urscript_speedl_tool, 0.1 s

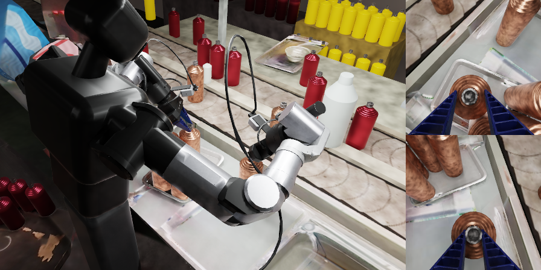R 170 728 814, -37 77 52, 81 0 58, 24. L -43 723 976, 65 76 -5, -8 0 -100, 44. Camera 873, 0 62 79, 100 -1 0

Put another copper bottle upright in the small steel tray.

speedl(in_tool([0.000, 0.000, 0.000, 0.00, 0.00, 0.00]), a=5) # right
rq_move(255) # right
speedl(in_tool([0.000, 0.000, 0.000, -0.04, 0.03, 0.01]), a=5) # left
rq_move(138) # left
